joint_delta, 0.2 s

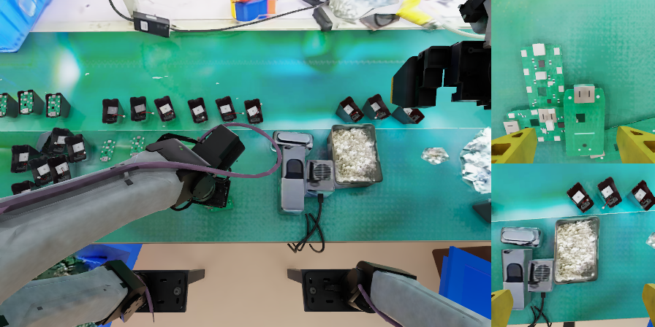R joints -13 76 97 -83 -5 -10, 274 -275 306, 47 -1 -89, -2 -100 0, 94. L joints -39 86 45 -43 -10 -29, 213 94 34, 19 8 -98, -16 -98 -11, 56. Camera 57 -3 561, 40 0 -92, 0 -100 0

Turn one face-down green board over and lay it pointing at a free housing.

L496478478511515493499
